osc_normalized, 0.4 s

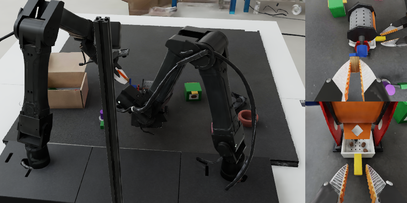R 248 -22 30, 74 2 -67, 2 -100 -1, 34. L 350 75 123, 3 -66 -75, -100 -1 -3, 15. Camera -727 -118 813, 81 7 -59, 8 -100 0

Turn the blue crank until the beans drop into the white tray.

[0.000, 0.000, 0.000, 0.000, 0.000, 0.000, 0.25, 0.007, 0.010, -0.018, 0.005, -0.003, 0.002, 1.00]
